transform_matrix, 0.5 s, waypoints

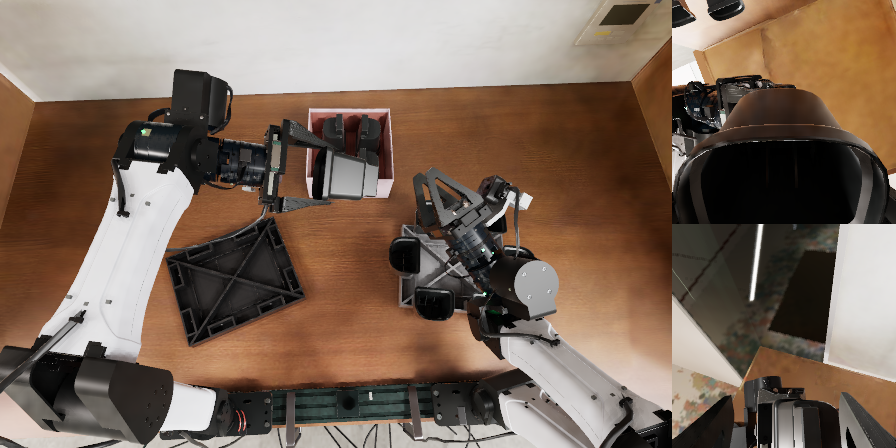R 316 -115 325, 76 56 33, 34 9 -94, 49. L 324 29 336, -2 -95 -31, 92 -14 36, 75. Camera 66 22 794, 37 -1 -93, -4 -100 -1
right matrix: 0.550 0.341 0.762 0.316 -0.826 0.088 0.557 -0.115 0.123 -0.936 0.331 0.325; gripper: 0.049
left matrix: 0.382 0.924 -0.020 0.324 0.280 -0.137 -0.950 0.029 -0.881 0.357 -0.311 0.336; gripper: 0.075

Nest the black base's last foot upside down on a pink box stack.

right matrix: 0.619 0.259 0.742 0.312 -0.785 0.203 0.585 -0.083 0.001 -0.944 0.329 0.323; gripper: 0.050
left matrix: 0.261 0.962 -0.084 0.314 0.212 -0.142 -0.967 0.009 -0.942 0.234 -0.241 0.339; gripper: 0.069
